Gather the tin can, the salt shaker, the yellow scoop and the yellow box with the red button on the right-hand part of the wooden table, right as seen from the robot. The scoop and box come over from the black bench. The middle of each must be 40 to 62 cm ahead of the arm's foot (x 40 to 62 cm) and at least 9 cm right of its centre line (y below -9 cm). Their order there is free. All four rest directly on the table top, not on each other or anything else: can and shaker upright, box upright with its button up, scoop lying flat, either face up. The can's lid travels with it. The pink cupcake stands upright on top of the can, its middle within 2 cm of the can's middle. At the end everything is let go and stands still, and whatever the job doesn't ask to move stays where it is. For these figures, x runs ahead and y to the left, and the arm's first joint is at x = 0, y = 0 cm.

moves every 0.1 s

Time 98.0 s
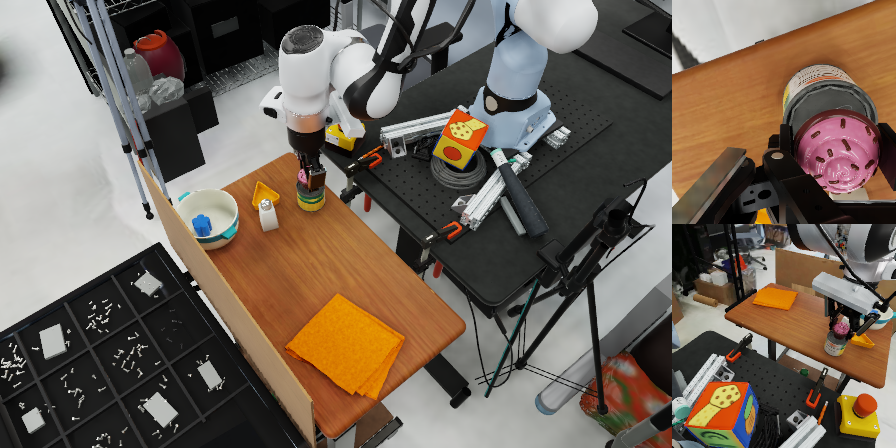C554 R489718438500600500534500406053e565570471

R501499501500500500520
R501499500500500500520
R501499500500500500520
R501499500500500500513
hold
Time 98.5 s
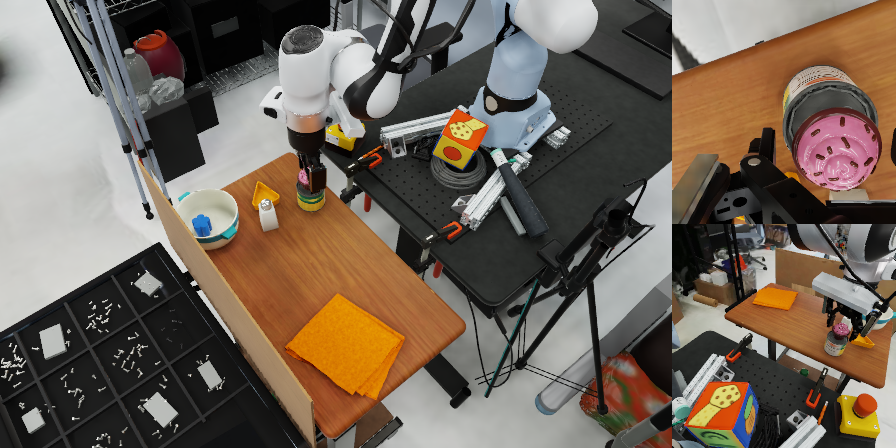C554 R489718438500600500534500406073e565569472

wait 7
R501494500
R501488500
R500475500
R500463500
R504460509500501501500
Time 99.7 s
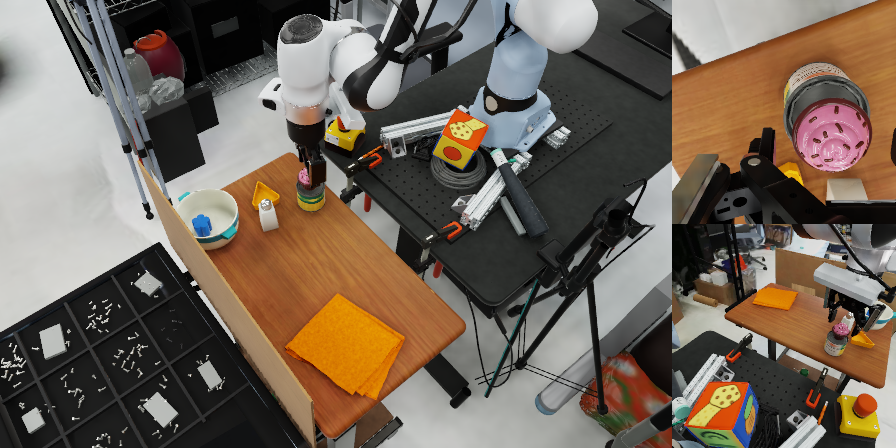C554 R489711438501600500533500406073e569567474

R507461518500503501500
R513473531500505501500
R517483542500506501500
R519491548500507500500
R520496551500507500500
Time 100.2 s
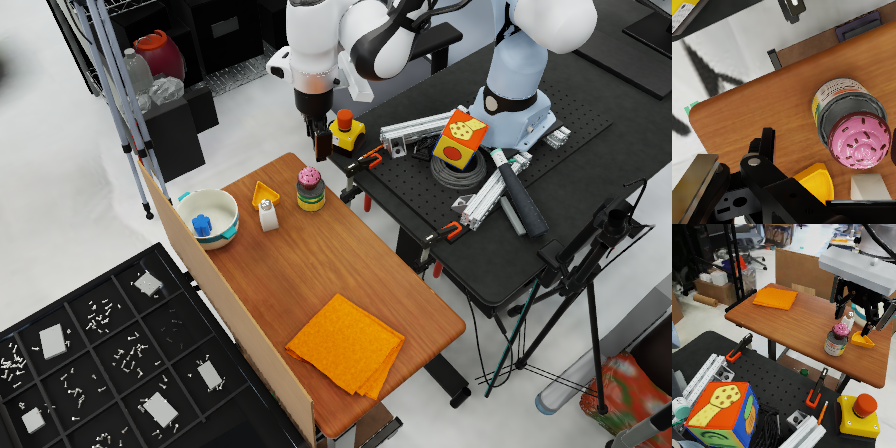C554 R493703449501600500526500404073e580563480

R519499550500506501500
R518500550500505501500
R512500536
R510502535500502503500
R509504537500502503500
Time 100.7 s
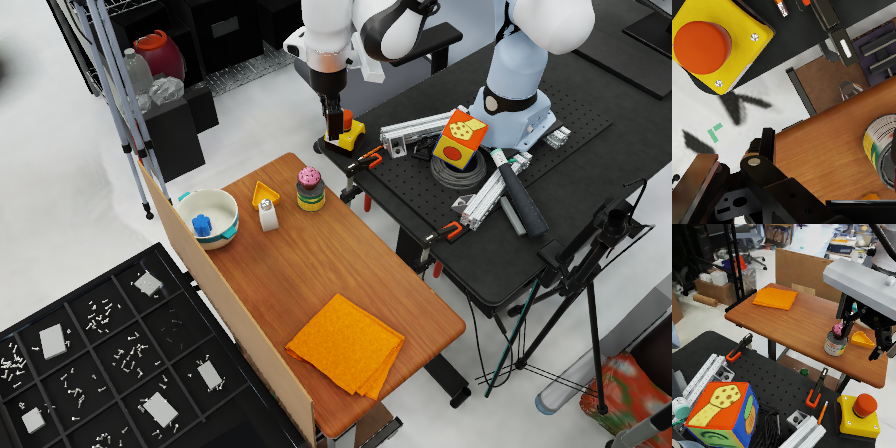C554 R501703464503600501518500402073e587561485

R511506543500503503500
R507504535499502503500
R507505535499502503500
R506506533499502504500
R505507533500502504500
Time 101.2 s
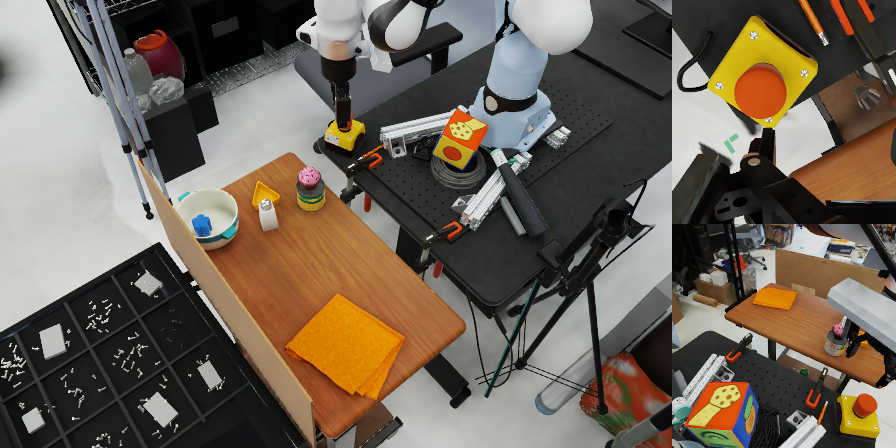C554 R506706477503600500513500401073e590560488

R504507529500501503500
R502507525500501503500
R500506520500500503500
R499506518500500503500
R498506516500500503500
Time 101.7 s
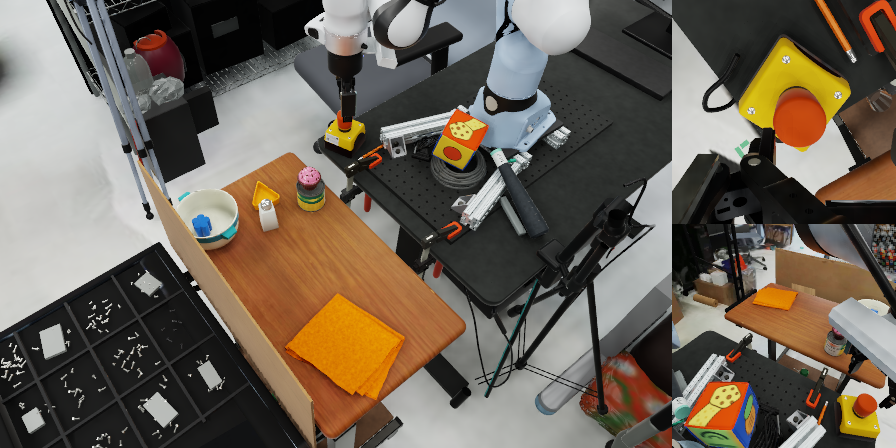C554 R509709484503600500509499400073e591560490

R497506516500500503500
R496505515501499503500
R495507513501499503500
R494508512501499503500
R494509510
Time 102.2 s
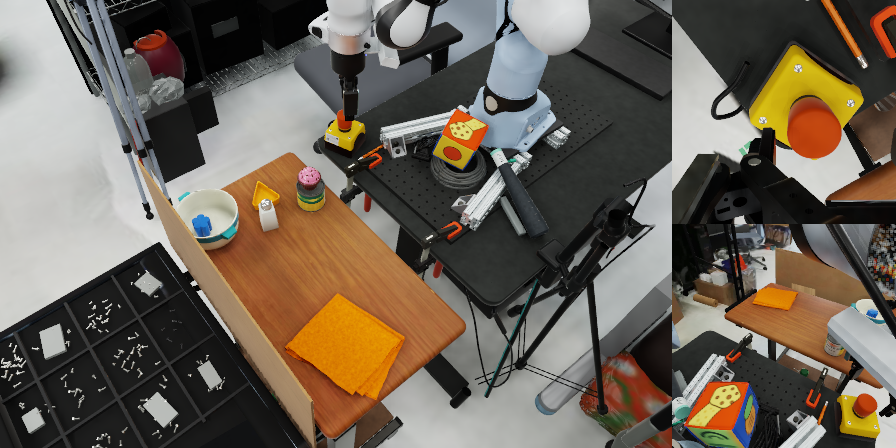C554 R510710486502600500508499400073e590560490

R493508510
R492507509
R491506509
R491505508
R491505508
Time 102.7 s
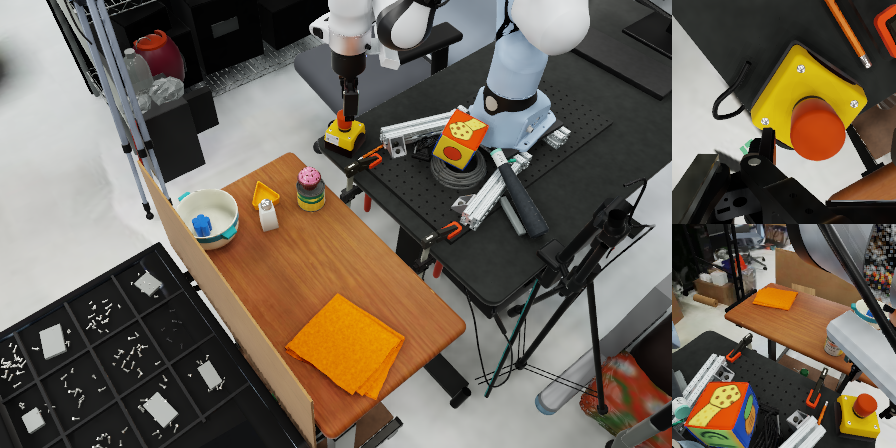C554 R510711487501600500508500400073e590560490

R493505508
R495503506
R496502503
R496500501
R497499499
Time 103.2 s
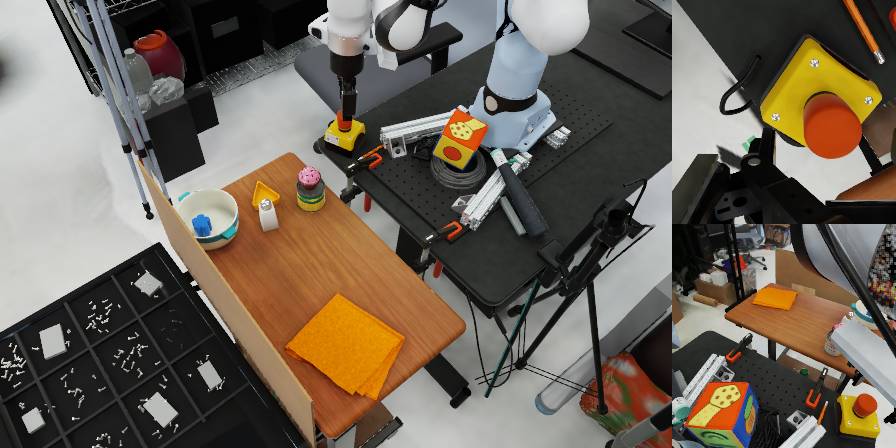C554 R508712489500600500509500400073e587561490

R498498499
hold
R501499499
R502500499
R502500499
R502500499
R502500499
R502500499
R502500499
R502500499
R502500499
R502500499
R502500499
R501499499
R501499498
hold
R500505498
R500512498
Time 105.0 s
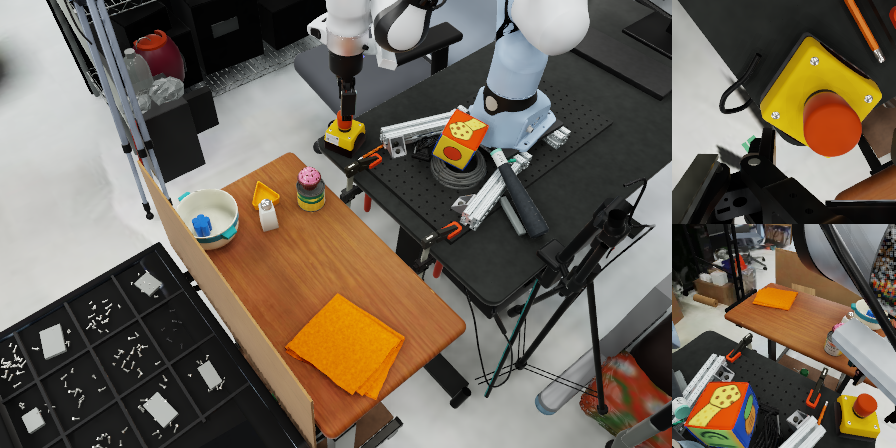C554 R508712488500600501509500400073e587561490

R500519498
R498526499
R497526499
R497524499
R496517499
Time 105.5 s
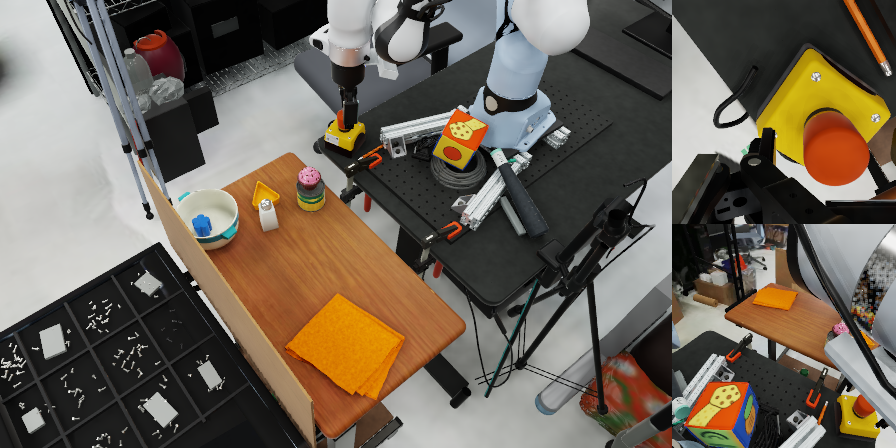C554 R510719488501600501509501400072e581562488

R495510499
R494505499499501502490
R493503499499501502490
R493502499499501502493
R493502499
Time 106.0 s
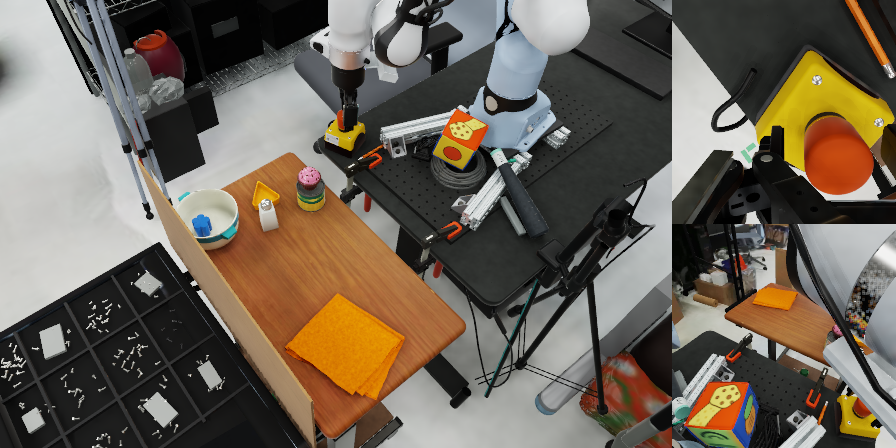C554 R510720488501600501509501400062e578563488

R494502499
R496502499
R497502500
R498501500
hold
